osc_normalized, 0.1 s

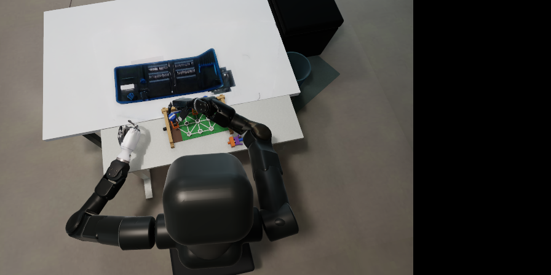R 468 123 131, -45 64 -63, 81 58 1, 31, tips -33 85 168, -36 139 179, -33 94 115, -52 95 113, -70 99 108. L 440 329 153, 88 43 -19, 47 -87 17, 34, tips 3 88 164, 5 144 177, 14 99 112, 32 102 111, 50 107 111. Camera 25 -5 1151, 31 -2 -95, -8 -100 -1

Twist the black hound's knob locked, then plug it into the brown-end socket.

[0.001, 0.006, -0.004, 0.000, 0.012, -0.001, 0.99, 0.000, 0.000, 0.000, 0.000, 0.000, 0.000, 0.000, 0.000, 0.000, 0.000, 0.000, 0.000, 0.000, 0.000, 0.000, 0.000, 0.000, 0.000, 0.000, 0.000, 0.000, 0.04, 0.000, 0.000, 0.000, 0.000, 0.000, 0.000, 0.000, 0.000, 0.000, 0.000, 0.000, 0.000, 0.000, 0.000, 0.000]
